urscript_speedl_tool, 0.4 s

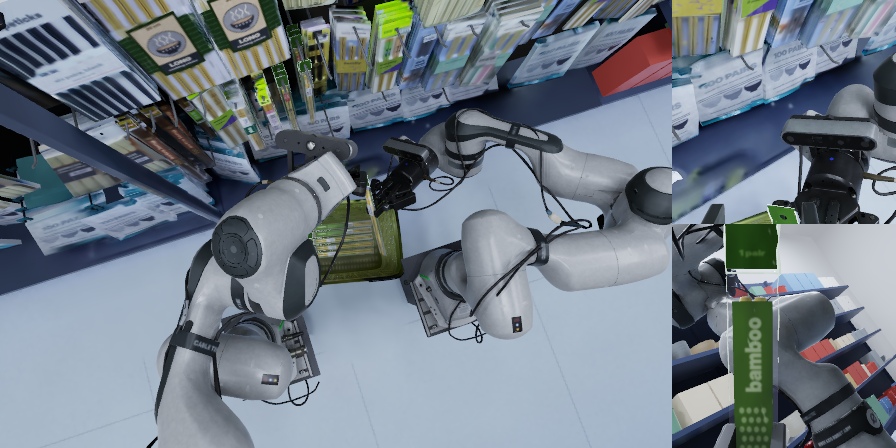R 99 867 155, -65 -32 -69, -72 55 42, 21. L 22 675 202, 38 78 50, 92 -27 -28, 42. Camera 1514, 1 99 14, 100 -1 0

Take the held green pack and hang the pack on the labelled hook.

speedl(in_tool([0.095, -0.098, -0.024, 0.25, 0.38, -0.06]), a=5) # right
rq_move(254) # right
speedl(in_tool([-0.017, 0.086, 0.035, -0.18, -0.02, -0.03]), a=5) # left
rq_move(136) # left
